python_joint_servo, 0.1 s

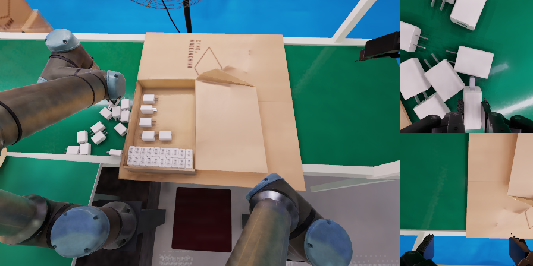R joints 45 -128 110 -96 -70 -40, 378 -362 427, 51 -1 -86, 0 100 -1, 87. L joints 86 -78 122 -134 -90 19, 478 402 42, 0 0 -100, 39 92 0, 22. Camera 70 -8 750, 36 4 -93, 5 -100 -2
right.servo_j([0.787, -2.226, 1.921, -1.681, -1.216, -0.705])
right.gripper.move(0.087)
left.servo_j([1.499, -1.362, 2.123, -2.336, -1.578, 0.333])
left.gripper.move(0.022)

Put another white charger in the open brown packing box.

right.gripper.move(0.088)
left.servo_j([1.489, -1.441, 2.071, -2.207, -1.578, 0.380])
left.gripper.move(0.000)
